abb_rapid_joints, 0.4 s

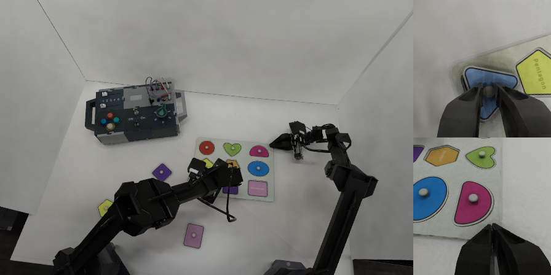R joints -18 65 -30 51 87 -131, 500 -272 16, -7 85 -52, 100 8 -1, 0. L joints -55 44 -7 25 71 -138, 316 -11 38, 15 44 -89, 95 -32 0, 12. Camera 61 -32 934, 44 3 -90, 9 -100 1
T_ROB_R: MoveAbsJ [-18.4,65.5,-30.3,51.5,87.3,-130.9], vmax, fine, tool0;
T_ROB_R: g_MoveTo 0.0;
T_ROB_L: MoveAbsJ [-54.6,44.4,-7.3,24.8,71.2,-138.4], vmax, fine, tool0;
T_ROB_L: g_MoveTo 12.1;

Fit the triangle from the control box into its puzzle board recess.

T_ROB_L: MoveAbsJ [-54.8,44.8,-6.9,25.5,71.5,-138.8], vmax, fine, tool0;
T_ROB_L: g_MoveTo 0.0;
